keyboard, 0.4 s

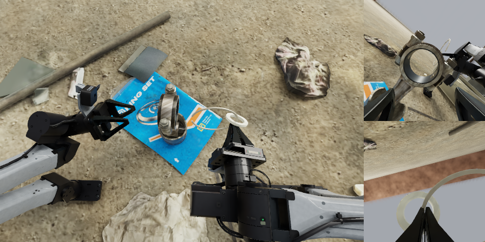R 118 424 114, 6 28 96, -96 -23 12, 3. L -156 459 162, 98 -13 15, 2 -66 -75, 72. Camera 717, -1 95 30, 100 2 0

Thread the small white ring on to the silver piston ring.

R> a2 f3 w14 i1 q1 x3 L> a1 w1 q1
